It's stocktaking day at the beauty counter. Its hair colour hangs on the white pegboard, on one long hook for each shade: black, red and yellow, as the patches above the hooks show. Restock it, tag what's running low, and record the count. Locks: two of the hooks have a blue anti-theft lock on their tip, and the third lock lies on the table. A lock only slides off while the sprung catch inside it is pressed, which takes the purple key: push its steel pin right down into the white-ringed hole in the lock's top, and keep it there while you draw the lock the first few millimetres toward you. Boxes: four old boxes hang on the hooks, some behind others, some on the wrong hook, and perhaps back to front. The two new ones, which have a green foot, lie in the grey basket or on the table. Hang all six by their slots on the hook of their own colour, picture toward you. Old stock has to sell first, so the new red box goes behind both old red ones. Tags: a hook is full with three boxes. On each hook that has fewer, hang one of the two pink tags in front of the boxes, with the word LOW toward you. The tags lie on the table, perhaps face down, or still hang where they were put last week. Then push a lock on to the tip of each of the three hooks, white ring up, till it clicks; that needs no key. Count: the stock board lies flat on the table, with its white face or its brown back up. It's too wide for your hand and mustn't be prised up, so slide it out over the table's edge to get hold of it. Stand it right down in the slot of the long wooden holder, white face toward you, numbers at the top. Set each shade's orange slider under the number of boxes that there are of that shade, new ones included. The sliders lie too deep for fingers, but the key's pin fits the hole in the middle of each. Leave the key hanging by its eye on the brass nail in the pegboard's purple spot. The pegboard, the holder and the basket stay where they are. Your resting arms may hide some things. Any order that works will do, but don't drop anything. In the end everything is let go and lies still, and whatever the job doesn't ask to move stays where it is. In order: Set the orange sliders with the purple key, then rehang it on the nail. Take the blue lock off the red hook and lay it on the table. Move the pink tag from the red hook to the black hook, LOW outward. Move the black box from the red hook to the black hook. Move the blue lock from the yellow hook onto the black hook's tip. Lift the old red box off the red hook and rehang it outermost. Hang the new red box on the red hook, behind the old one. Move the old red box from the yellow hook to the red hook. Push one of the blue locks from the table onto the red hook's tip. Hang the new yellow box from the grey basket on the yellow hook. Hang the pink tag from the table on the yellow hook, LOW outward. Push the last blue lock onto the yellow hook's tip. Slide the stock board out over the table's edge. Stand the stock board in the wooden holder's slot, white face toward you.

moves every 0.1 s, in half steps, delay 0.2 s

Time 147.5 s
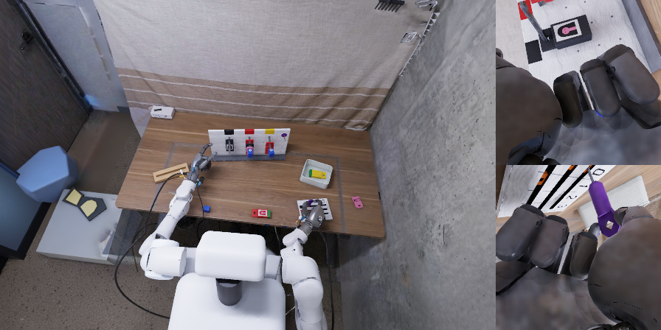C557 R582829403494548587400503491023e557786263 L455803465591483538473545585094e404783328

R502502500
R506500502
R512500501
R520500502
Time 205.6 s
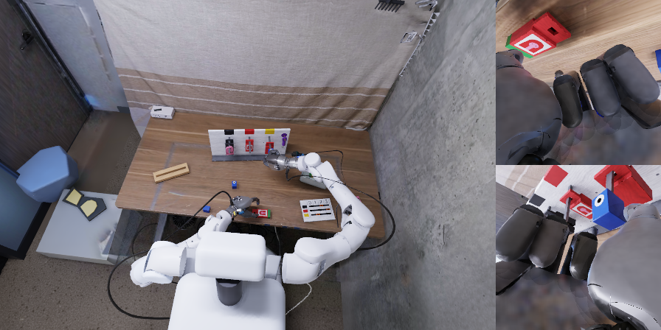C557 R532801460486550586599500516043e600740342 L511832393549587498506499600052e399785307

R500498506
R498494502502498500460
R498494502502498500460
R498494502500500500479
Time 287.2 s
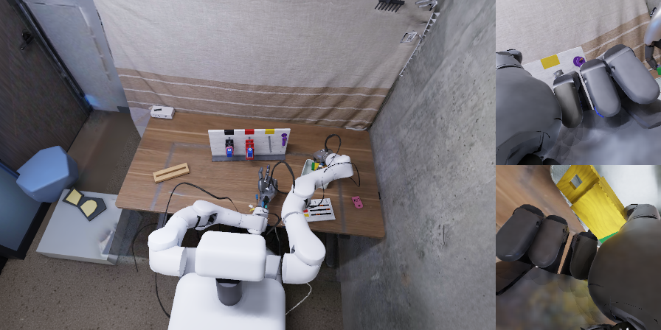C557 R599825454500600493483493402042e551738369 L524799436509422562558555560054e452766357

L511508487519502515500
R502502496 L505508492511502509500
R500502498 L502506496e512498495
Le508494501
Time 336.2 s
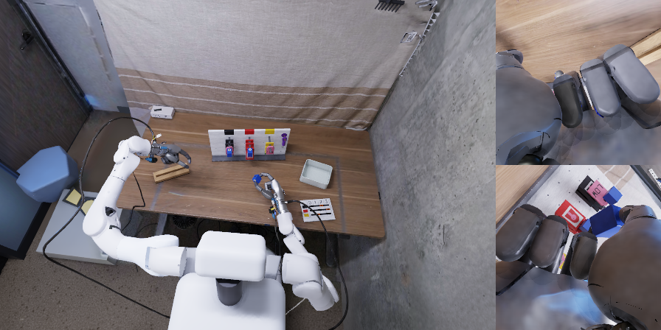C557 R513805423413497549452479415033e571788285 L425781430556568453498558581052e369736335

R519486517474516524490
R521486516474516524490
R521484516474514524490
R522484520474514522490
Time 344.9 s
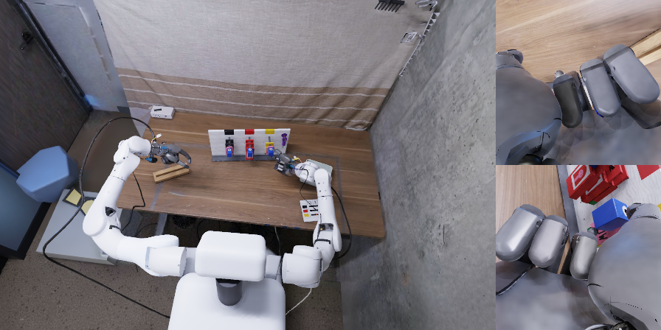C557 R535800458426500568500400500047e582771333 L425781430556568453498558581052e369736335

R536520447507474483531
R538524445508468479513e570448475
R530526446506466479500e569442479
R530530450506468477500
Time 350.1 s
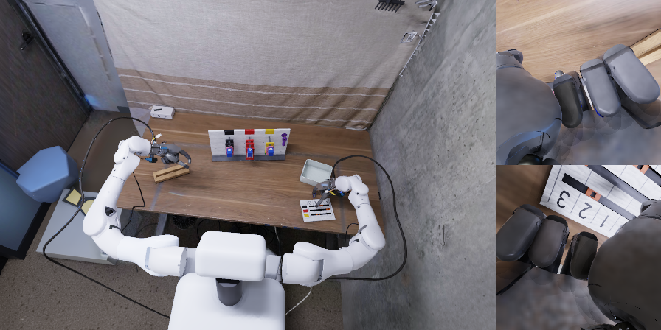C557 R596840408475586455485450414077e607745323 L425781430556568453498558581052e369736335

R502504478
R502504476
R504504470
R503504464
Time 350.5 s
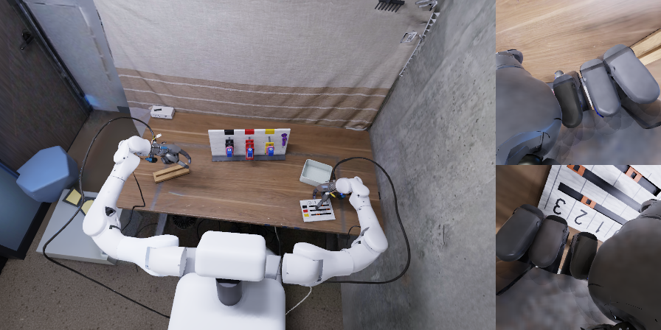C557 R596840405475586455485450414077e609744320 L425781430556568453498558581052e369736335

R505504456
R504504452
R504504448
R502504446
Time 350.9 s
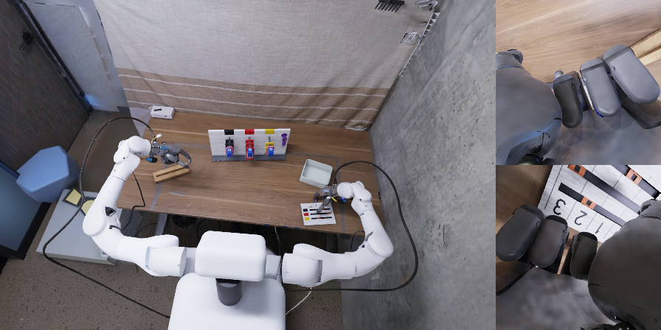C557 R597840398475586455485450414077e611740314 L425781430556568453498558581052e369736335

R502504448e509482463
R503504456e506486469
R503504466
R502504476
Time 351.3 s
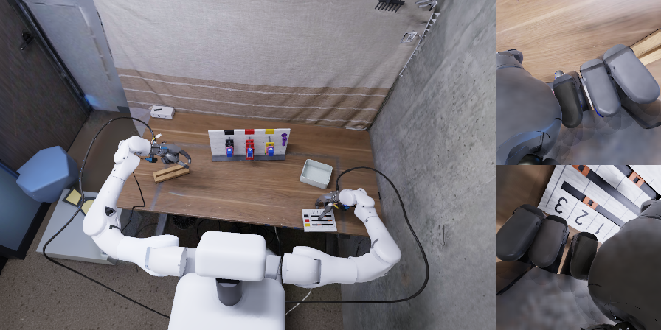C557 R597840389475586455485450414077e613736308 L425781430556568453498558581052e369736335

R500504478
R500504478
R502504478
R502504480
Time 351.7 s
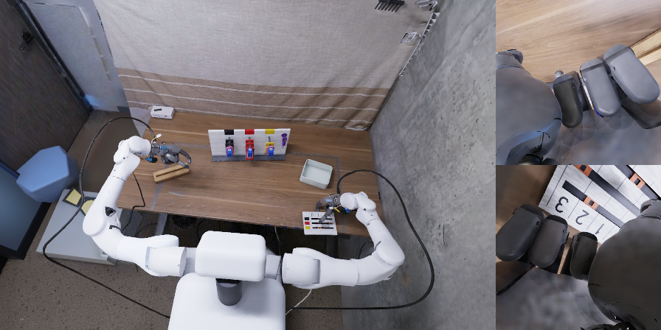C557 R598840385475586455485450414077e614733305 L425781430556568453498558581052e369736335

R500504478
R500504478
R501504482
R501504490
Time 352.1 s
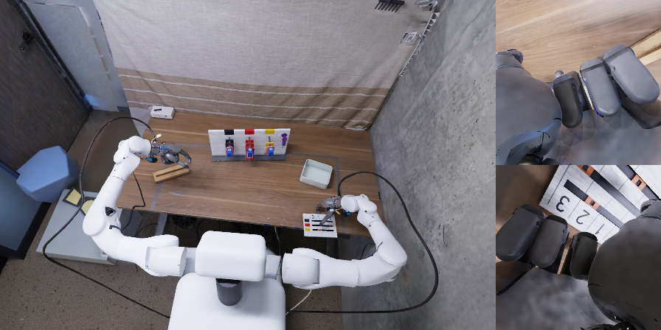C557 R598840382475586455485451414077e614731304 L425781430556568453498558581052e369736335

R501504492
R500504494
R500504494
R502504494
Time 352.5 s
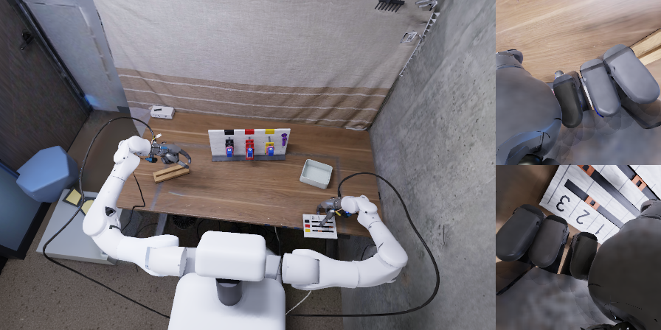C557 R598840382475586455485450414077e614731303 L425781430556568453498558581052e369736335

R500504494
R500504494
R500504494
R500504494
R500504496
R500504496
R500502494
R500502494
R500496502
R499486510
R499474512
R499462514
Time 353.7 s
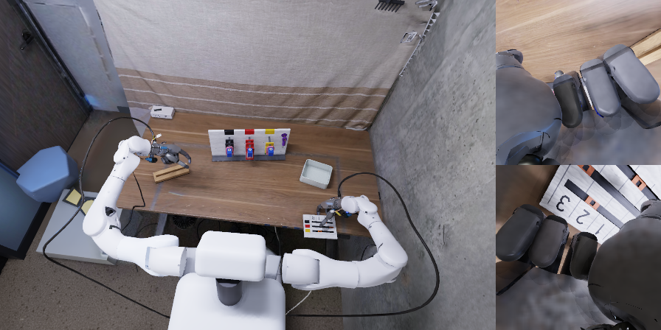C557 R598840381475585453485449415077e614731303 L425781430556568453498558581052e369736335

R500454496504506506500
R500454474507512510500
R502458450507518516460e481562385
R499454430508526521460e473582354
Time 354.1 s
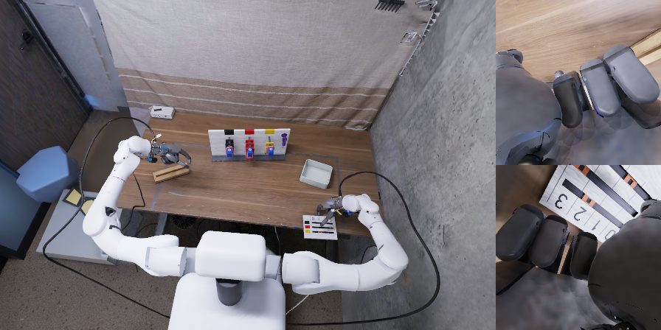C557 R596836378472584453485448416065e613734295 L425781430556568453498558581052e369736335

R516450419508532521476e468574346
R533450409506540522491e464556344
R534454413506542522500e462536362
R523468454505526514500
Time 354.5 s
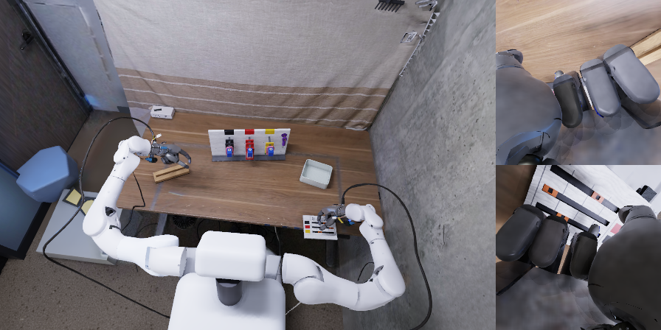C557 R594832365455579458480445419027e609742281 L425781430556568453498558581052e369736335

R508472471505522514500
R505476462503528520500
R508486447500534522500
R511484453498534520500
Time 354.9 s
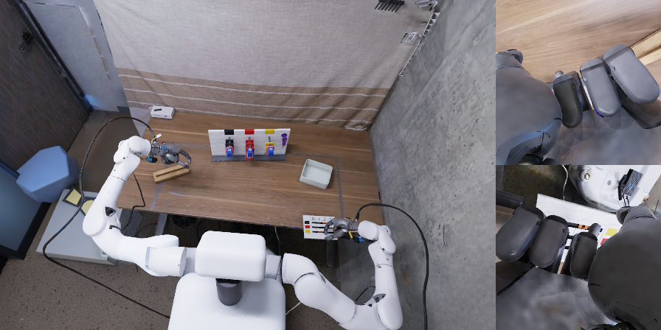C557 R596829353437571469472442424027e603747262 L425781430556568453498558581052e369736335

R511486461498534520500
R512488467498532520500
R512492471496532520500
R512494475494534521500
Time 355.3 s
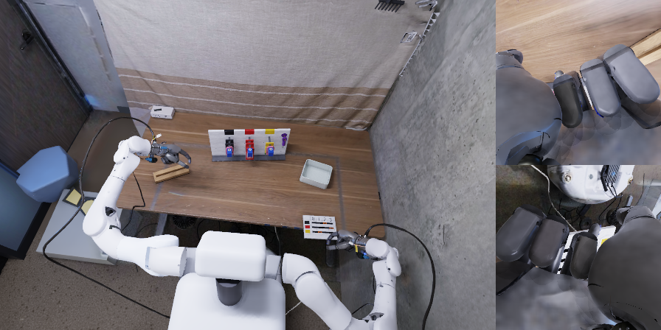C557 R596828342421559483465434434027e597748251 L425781430556568453498558581052e369736335

R512498479494534521500
R513500483494534521500e488490477
R515502489494534521500e493488482
R515506489489532519500
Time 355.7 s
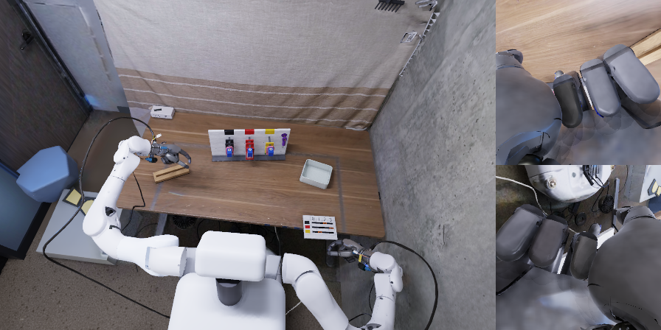C557 R597828337410544500463424446027e592749246 L425781430556568453498558581052e369736335

R514508495490532521500
R512508503492532521500
R515512509492532521500
R515512515491532519500
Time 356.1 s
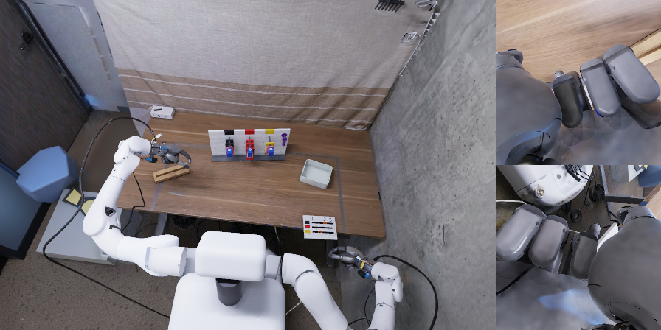C557 R598830334406530517466414461027e590749243 L425781430556568453498558581052e369736335

R516514521489534519500
R514514525490534521500
R514516531492532521500
R517520533491532519500
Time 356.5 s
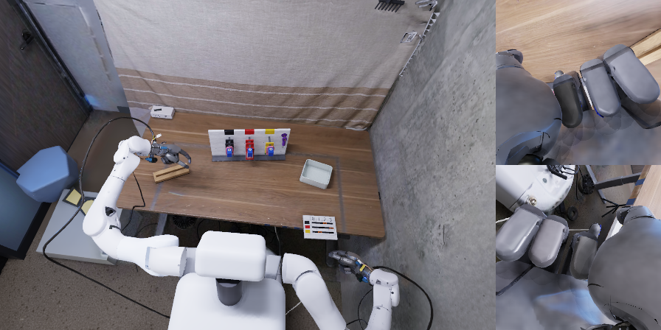C557 R599834336408517536473406477027e588752243 L425781430556568453498558581052e369736335

R517522539489532519500
R517522543490532521500
R518522549492532521500
R518524549491528517500
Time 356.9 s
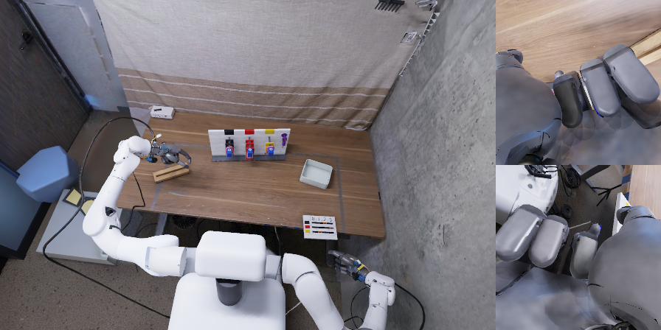C557 R601839341416507555485402490027e587757246 L425781430556568453498558581052e369736335

R513514539495520510500
R513508535499514508500
R514508531498512506500
R514508531498512504500
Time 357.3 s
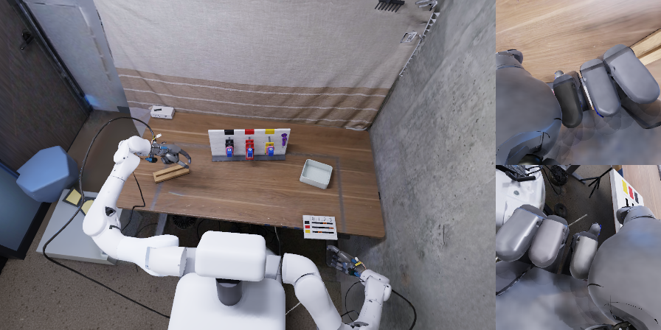C557 R602844348425502566495400497027e586762250 L425781430556568453498558581052e369736335

R512502527500510504500
R512500523500508504500
R514502521500508502500
R514502523500508502500
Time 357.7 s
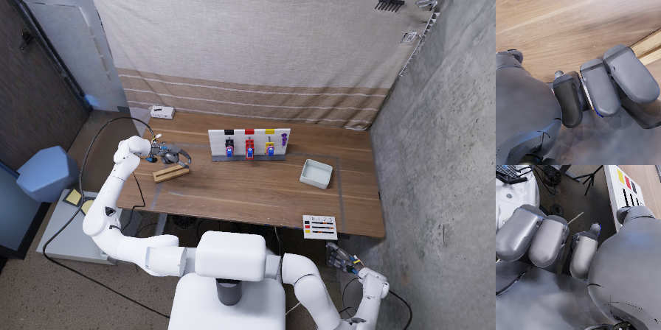C557 R602846352429500571499400499027e586764253 L425781430556568453498558581052e369736335

R512502523500508502500
R511500519500506500500
R511496513
R511494509
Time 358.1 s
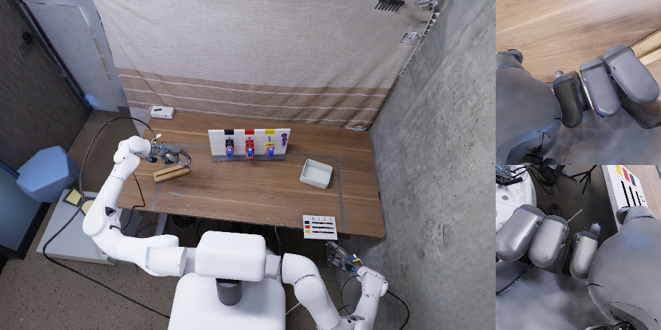C557 R603847354431500573501400500027e586766254 L425781430556568453498558581052e369736335

R511494509
R511494509
R509494507
R504496504
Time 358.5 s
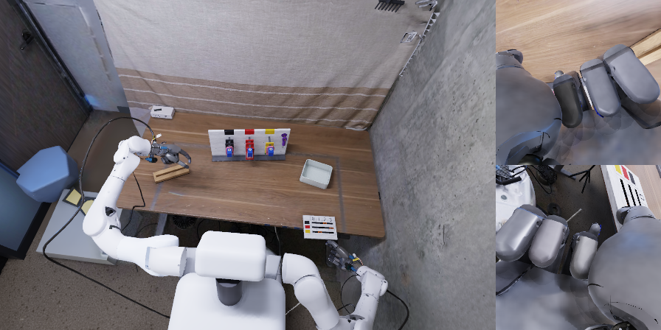C557 R603847355432499573501400500027e586766255 L425781430556568453498558581052e369736335

hold
hold
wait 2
R489500513 L530496500502502500473
R478500524 L560494498502502500473
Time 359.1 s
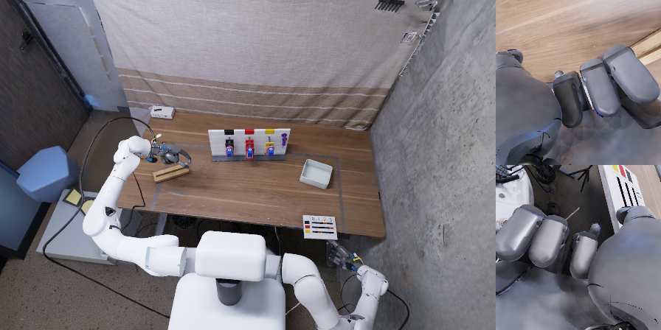C557 R604847355432500573500400500027e586766255 L425781430556568453498558581052e369737336

R468498530 L578490496502504500492
R475500520 L552492498
R481500515 L554490500502504500500
R483500517 L562492501504504500500
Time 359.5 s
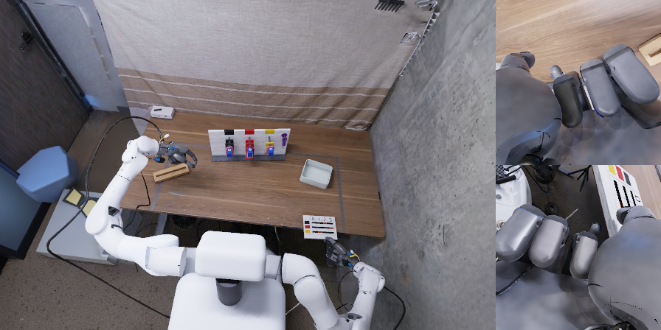C557 R600847360432500574500400499027e584768256 L436780429555568452499558581026e370738338

R479500520 L580488496504506498500
R485500513 L552492498
R487500509 L554492498
R489500511 L562492501502502502500
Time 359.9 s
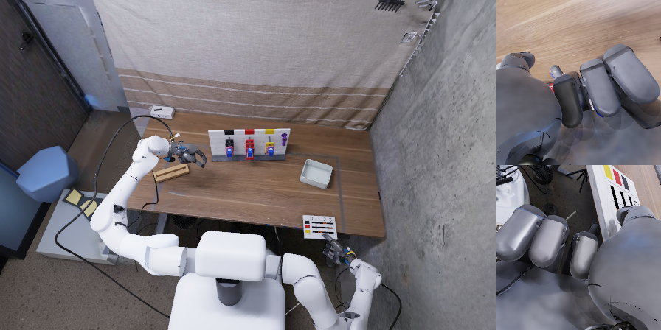C557 R597847363432500574500400500027e583769256 L449779429554569452501557582026e373741342

R485500513 L580488496504506500500
R491500509 L556490498
R494500504 L554490498
L562490501502502500500e520498529
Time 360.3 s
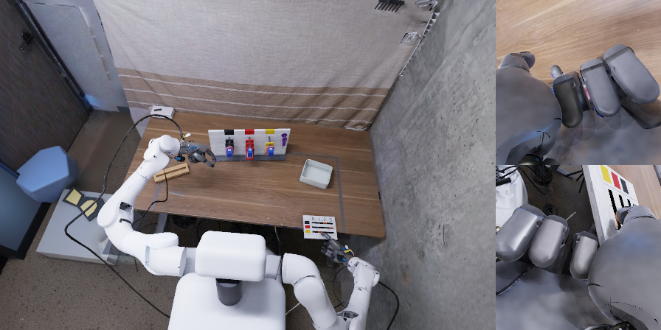C557 R595847365432500574500400499027e583770257 L461777429554570452502556583026e377743347

L580488496504506498500e525500536
L552492496
R498500500498500502473 L552492496
R498500500500500502473 L562490501502502502500
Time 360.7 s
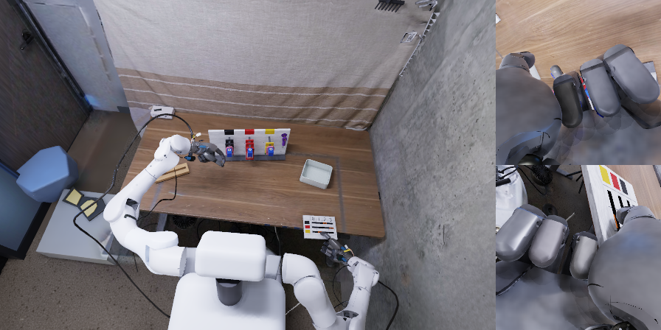C557 R595847365432500574500400500027e583770257 L472776428553570452504555584026e381743351

R500500500500500500495 L580488496504506500500
R500500500500500500495 L556490496
R500500500500500500495 L524494498
L504498502
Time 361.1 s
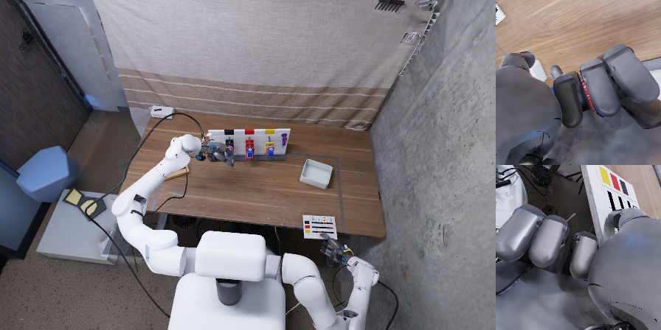C557 R595847365432499574501400500008e583770257 L483775428552570452506554584026e385745356

hold
hold
R500476500
R500452500
R485436509504498498495
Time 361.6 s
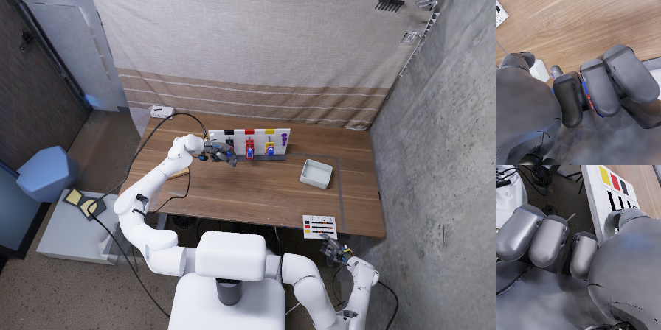C557 R594846365432500574501400500008e583770256 L484775428552571452505553584026e386745357

R469436514506496496495
R465448515506496496495
R461452517508496495495
R453452520508496495495
